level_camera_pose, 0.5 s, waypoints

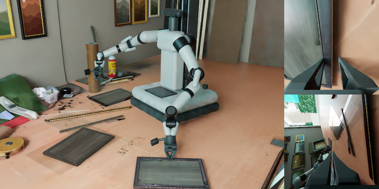R -345 622 2047, -2 34 -94, 1 94 34, 3. L 155 866 1346, -1 99 -15, 6 15 99, 40. Camera 883, 0 34 94, 100 0 0
R414655762498534406501594534003 L539716586499599485506515599040

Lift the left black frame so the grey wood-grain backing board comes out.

R414655762498534406501594534000 L539716586499598479507521598000
